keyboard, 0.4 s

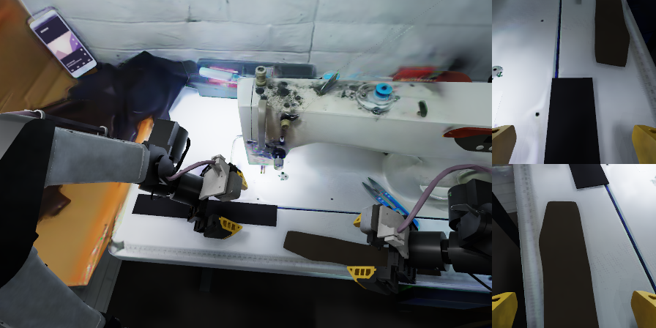R 178 523 140, -74 63 23, 31 1 95, 80. L -37 525 224, 84 53 -11, -12 -1 -99, 81. Camera 567, -4 85 52, 100 4 0

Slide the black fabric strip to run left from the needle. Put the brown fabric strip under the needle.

R> f14 w1 q1 x5 L> f14 w1 x5
